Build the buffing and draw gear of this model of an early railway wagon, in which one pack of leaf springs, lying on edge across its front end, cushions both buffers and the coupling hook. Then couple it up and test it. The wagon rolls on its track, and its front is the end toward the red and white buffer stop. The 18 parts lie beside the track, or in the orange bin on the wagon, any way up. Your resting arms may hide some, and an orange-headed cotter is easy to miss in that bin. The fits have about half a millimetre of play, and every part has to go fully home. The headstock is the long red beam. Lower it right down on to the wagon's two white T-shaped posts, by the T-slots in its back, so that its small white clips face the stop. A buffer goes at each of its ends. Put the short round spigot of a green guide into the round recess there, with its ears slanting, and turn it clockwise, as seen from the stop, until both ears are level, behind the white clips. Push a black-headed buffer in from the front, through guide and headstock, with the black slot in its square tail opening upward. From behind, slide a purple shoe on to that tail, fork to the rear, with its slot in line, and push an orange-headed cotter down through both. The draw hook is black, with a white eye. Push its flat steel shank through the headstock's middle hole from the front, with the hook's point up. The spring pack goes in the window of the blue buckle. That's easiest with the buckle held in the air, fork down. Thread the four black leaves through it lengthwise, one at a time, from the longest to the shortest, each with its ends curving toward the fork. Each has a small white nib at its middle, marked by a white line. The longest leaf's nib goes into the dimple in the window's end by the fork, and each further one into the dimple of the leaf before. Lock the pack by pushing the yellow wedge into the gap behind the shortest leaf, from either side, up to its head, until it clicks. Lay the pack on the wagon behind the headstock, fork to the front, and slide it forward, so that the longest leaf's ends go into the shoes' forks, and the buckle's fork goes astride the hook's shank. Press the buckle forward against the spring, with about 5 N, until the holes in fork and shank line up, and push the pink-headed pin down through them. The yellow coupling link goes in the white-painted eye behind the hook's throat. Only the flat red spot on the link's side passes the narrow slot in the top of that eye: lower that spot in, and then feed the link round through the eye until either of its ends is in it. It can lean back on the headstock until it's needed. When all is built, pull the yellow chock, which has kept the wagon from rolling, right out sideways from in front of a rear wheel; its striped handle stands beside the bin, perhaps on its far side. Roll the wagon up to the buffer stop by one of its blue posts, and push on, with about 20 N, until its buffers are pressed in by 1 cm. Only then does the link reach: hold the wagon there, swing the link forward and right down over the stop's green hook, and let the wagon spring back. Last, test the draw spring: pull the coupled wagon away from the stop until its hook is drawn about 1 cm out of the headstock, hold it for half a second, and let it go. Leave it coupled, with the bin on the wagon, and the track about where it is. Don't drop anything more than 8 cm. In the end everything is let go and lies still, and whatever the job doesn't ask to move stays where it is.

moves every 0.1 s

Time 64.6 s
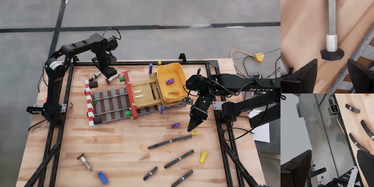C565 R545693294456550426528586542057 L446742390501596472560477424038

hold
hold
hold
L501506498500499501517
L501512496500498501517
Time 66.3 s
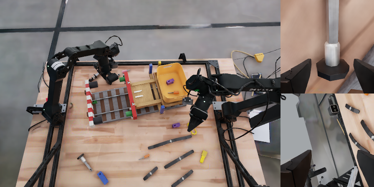C565 R545693294456550426528586542057 L447752387501596472561477424048

L500500500500499500460
L500499500500500500460
L499500500500500500461
L500500500500500500461
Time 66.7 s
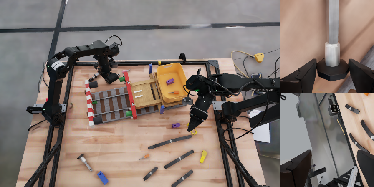C565 R545693294456550426528586542057 L447752387501596472562477425040

L500500500500500500461
L500497500
L500494500
L500490500
L500486500
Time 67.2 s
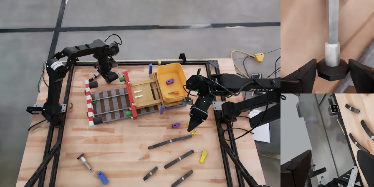C565 R545693294456550426528586542057 L447749387501596472562477425040

L500489500
L500489500
L500487500
L501484500
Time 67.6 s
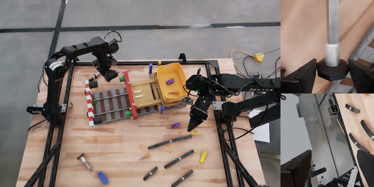C565 R545693294456550426528586542057 L447744387501596472562477425040

L500488499
L500495500
hold
hold
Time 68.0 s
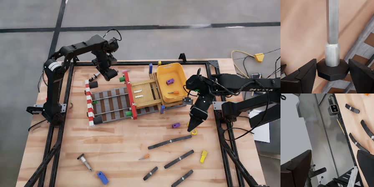C565 R545693294456550426528586542057 L447742387501596471562477425040

hold
L495488496500502499490
L486466487499506498490
L483461484499507498490
L490478491499504499490
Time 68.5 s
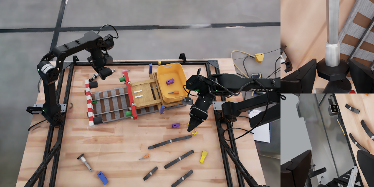C565 R545693294456550426528586542057 L442731383500595470556475421040

L497495497
hold
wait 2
L500501498501503498490
L501503491503511495490
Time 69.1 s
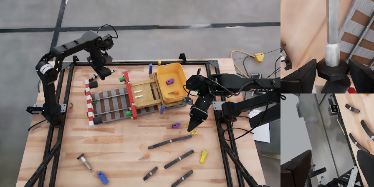C565 R545693294456550426528586542057 L442731381501596471553475419040

L501506483504521491490
L500508479505527489490
L499509480505526490490
L499506487504517493490
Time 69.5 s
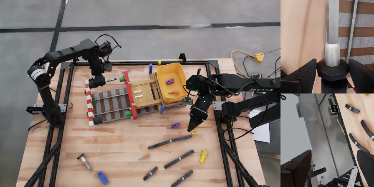C565 R545693294456550426528586542057 L442733374505597475520475405040

L500502494502507497490
hold
hold
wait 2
L505500501
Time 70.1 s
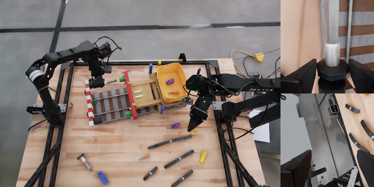C565 R545693294456550426528586542057 L442734373506597476517475405040

L509499503
L512500503
L512499502500501501490
L512499502
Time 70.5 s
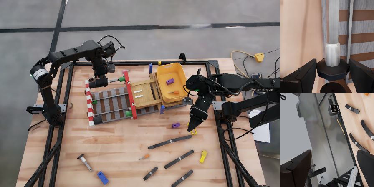C565 R545693294456550426528586542057 L446733374506597477516476404040

L512499502
L511500502
L511500502
L509500502
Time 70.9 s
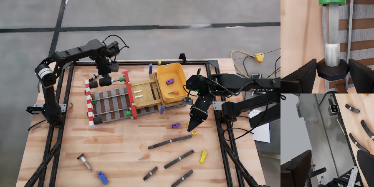C565 R545693294456550426528586542057 L451733375505597477516476404040

L508500501
L510499502
L512499502
L508500501
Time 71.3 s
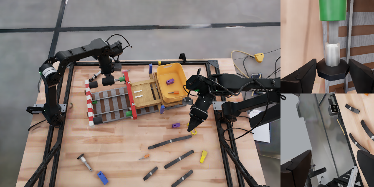C565 R545693294456550426528586542057 L454733376505597477516476404041

L508500501
L510500501
L510499502
L509500502
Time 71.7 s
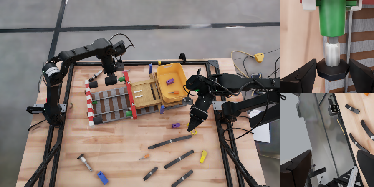C565 R545693294456550426528586542057 L458733377505597477516476404041

L508500501
L508500501
L507500501
L506500501
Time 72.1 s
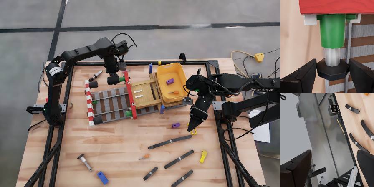C565 R545693294456550426528586542057 L461733377505597477516476404041

L506499501
L505500501
L505500501
L505500500
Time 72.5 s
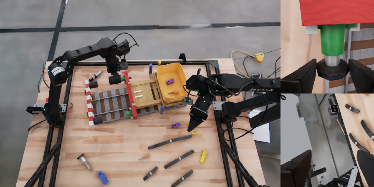C565 R545693294456550426528586542057 L463733378505597477516476404041

L505499500
L503500500
L503500500
L504500500
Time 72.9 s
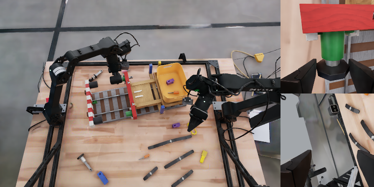C565 R545693294456550426528586542057 L464733378505597477516476404041

L505499501
L504500500
L504500500
L505500500
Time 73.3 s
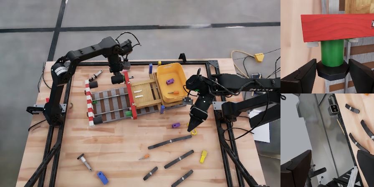C565 R545693294456550426528586542057 L466733378505597477516476404041

L505500500
L502500500
hold
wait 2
L501500500500500500514
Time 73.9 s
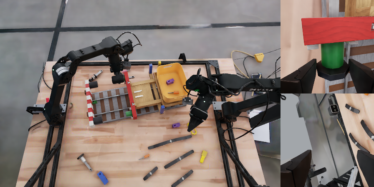C565 R545693294456550426528586542057 L466733378504597476517476404041

L501500500500500500511
L501500500500500500510
hold
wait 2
L500494502
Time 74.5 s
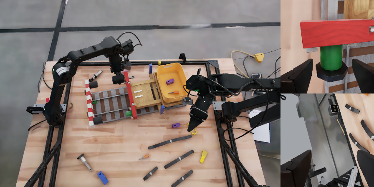C565 R545693294456550426528586542057 L467733378505597477516476404050

L499488503
L499488502
L499489502
L499488503
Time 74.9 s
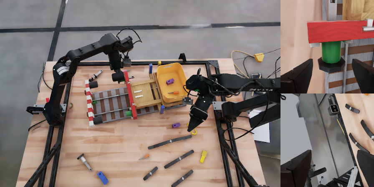C565 R545693294456550426528586542057 L467728379505597477517476404050

L499489504
L499494502
hold
hold
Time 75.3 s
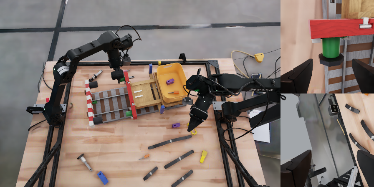C565 R545693294456550426528586542057 L466726380505597476517476404050

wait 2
R499504501502500501500
R497513503506500502500
R494526505513499504500
R492537507519497507500
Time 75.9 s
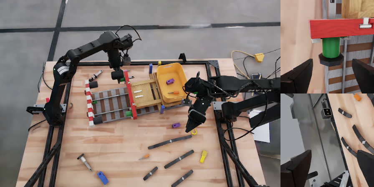C565 R544700295454557432524582553057 L466726380505597476517476404050

R491547510525495508500
R493552513529494509500
R495555516532492509500
R497555519534490509500
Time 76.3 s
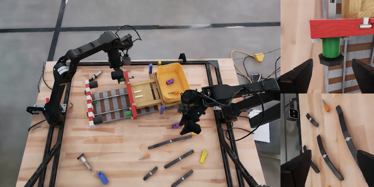C565 R542721301452575454509555583057 L466726380505597476517476404050

R500552521535489508500
R503548523535489506500
R505541522532488505500
R506534521529488504500
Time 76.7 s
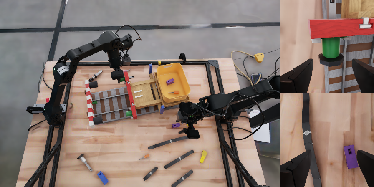C565 R543740309451586484489513599057 L466726380505597476517476404050

R506526518525490503500
R505518514519493502500
R504510509511496501500
R502504504504498500500
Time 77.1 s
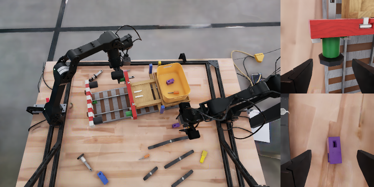C565 R545746314450587499480490598057 L466726380505597476517476404050

hold
hold
hold
hold
hold
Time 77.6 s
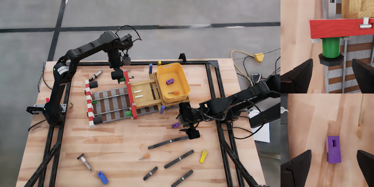C565 R545746315450587499480490597057 L466726380505597476517476404050

R496503499500500500481
R493507499500501500481
R488514500500501501483
R485520500500501501493
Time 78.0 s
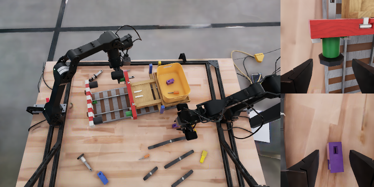C565 R542750314450587499481490598036 L466726380505597476517476404050

R488517500
R492511499
R497505500
hold
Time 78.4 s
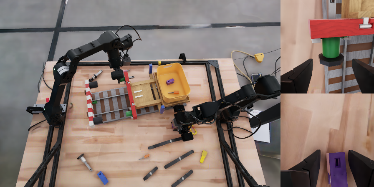C565 R539754314450586499481490598034 L466726380505597476517476404050

hold
hold
R500500500501500500466
R500500500500500500466
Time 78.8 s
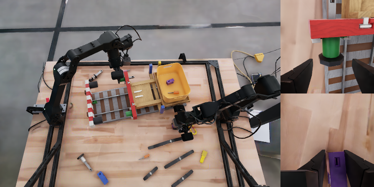C565 R539754314450586500481490598020 L466726380505597476517476404050

R500500500500500500479
R500500500500500500483
R500500500500500500483
R500500500500500500483
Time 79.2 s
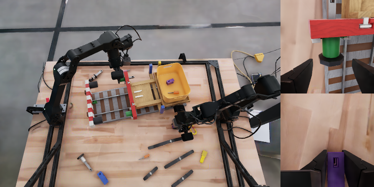C565 R539754314450586500481490598018 L466726380505597476517476404050

R500497500
R500495500
R500488500
R500484500
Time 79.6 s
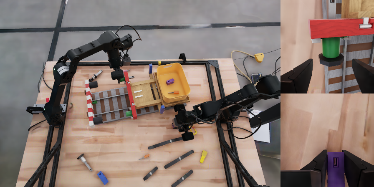C565 R540751314450586499481490598018 L466726380505597476517476404050

R500479500
R500477500
R499484500
R500494500
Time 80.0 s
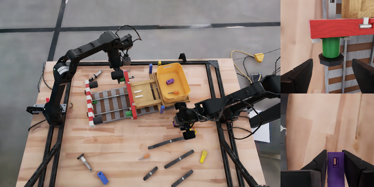C565 R539744314450586500481489598018 L466726380505597476517476404050

hold
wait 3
L498496499501500499500
L495486497503500496500
L491474493505500493500
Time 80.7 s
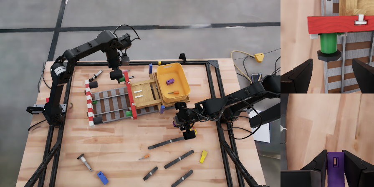C565 R540744314450586500481489598018 L465723379508597479516478404050

L486465489508500490500
L481463485509500488500
L479466484509500488500
L479471484508500489500
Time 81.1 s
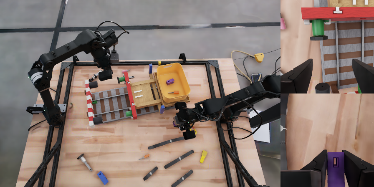C565 R540744314450586500481489598018 L457708374523597490514487402050

L483478487507500491500
L489488491504500495500
L495495496
hold
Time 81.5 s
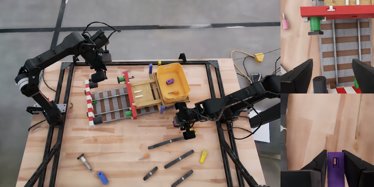C565 R540744314450586500481489598018 L453704371529595495513491401050

hold
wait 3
R505487498500499497490
R511475496499498495490
R514468496500497494490
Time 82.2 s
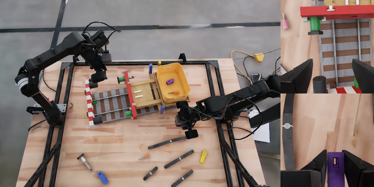C565 R542738314454589498479491597018 L453704371529595495513491401050

R513468496500497495490
R514467495500497495490
R514467495499497494490
R513467496499497494490
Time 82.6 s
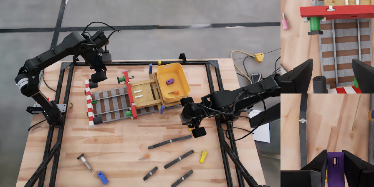C565 R547725312461592496475493596018 L453704371529595495513491401050

R511467496499497494490
R508466497499497494490
R504465498498497493490
R496467502497497493490
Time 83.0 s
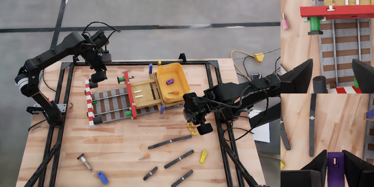C565 R550711311469595493470498596018 L453704371529595495513491401050

R489469505497497493490
R479478509497498495490
R473486512497499497490
R470494515497500498490
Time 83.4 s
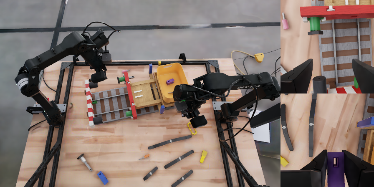C565 R541703315476596488469504595018 L453704371529595495513491401050

R470497517497500498490
R471501520497500499490
R472503521497500501490
R473505521
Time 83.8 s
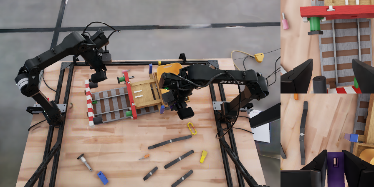C565 R530703323476596484469509595017 L453704371529595495513491401050

R473505521498501501490
R474507522498501501490
R475508524498501502490
R476509525
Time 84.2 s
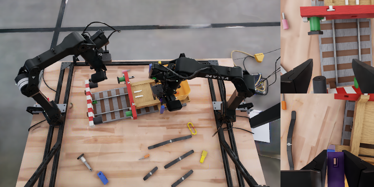C565 R519706332474595481470511595017 L453704371529595495513491401050

R477510525499501502490
R479511526499501503490
R480511526499501503490
R480512527500502503490
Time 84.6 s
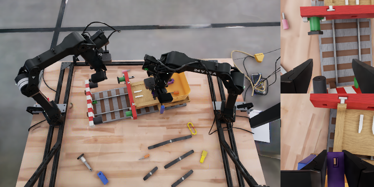C565 R511711343471594481472511595017 L453704371529595495513491401050

R480512527500502503490
R481513527500501503490
R482513527500501503490
R483514527501502503490
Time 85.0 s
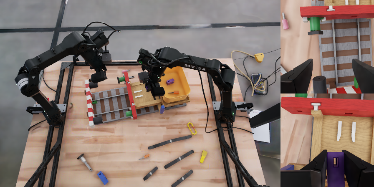C565 R504716353467592481474510596017 L453704371529595495513491401050

R483515527501502503490
R485516528501502503490
R486516529502502503490
R487517529502502503490
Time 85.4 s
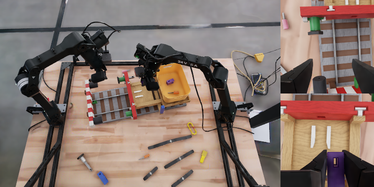C565 R498723365463591484477507597017 L453704371529595495513491401050

R487517528502502504490
R493510517
R493508514501501502490
R492510516501501502490
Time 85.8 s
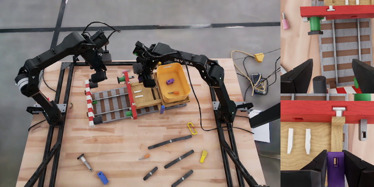C565 R495728372459590486478505597017 L453704371529595495513491401050

R492511517
R496507511
R496504508501501501490
R496504508
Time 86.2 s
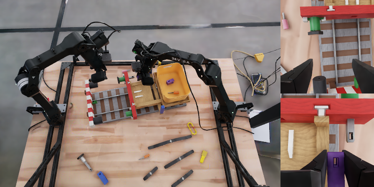C565 R493731377458590488479504598017 L453704371529595495513491401050

R496505509501501501490
R496504507
R497504506501500501490
R498502504
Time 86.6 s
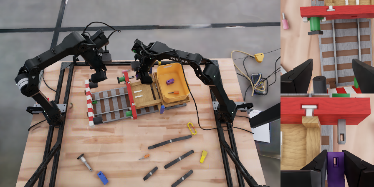C565 R491732380456589489480502598017 L453704371529595495513491401050

R498503505
R498503504
R498503503500500501490
R499502503
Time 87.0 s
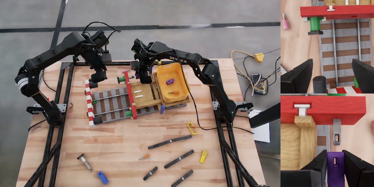C565 R491734381456589489480502598017 L453704371529595495513491401050

R499501501
hold
hold
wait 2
L502503502501500499500
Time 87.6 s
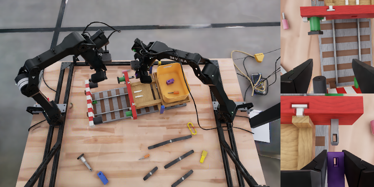C565 R491734382455589489480502598017 L453704371529595495513491401050

L505511504502499498500
L508523508503498498500
L510532510504498498500
L509538511504497497500
